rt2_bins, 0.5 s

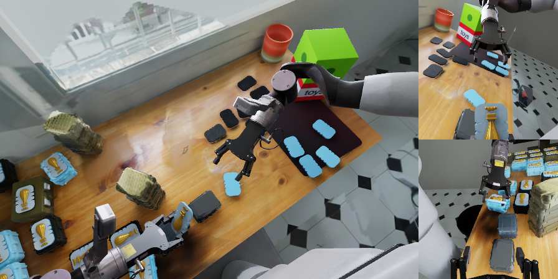R 323 -60 204, -37 86 -35, 92 30 -23, 69. L 261 122 165, 8 -91 -40, -89 -25 39, 50. Camera 181 80 772, 37 -21 -90, -48 -88 1

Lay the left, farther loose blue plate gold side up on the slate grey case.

0 130 121 93 94 84 181 0 129 145 93 195 113 103 152
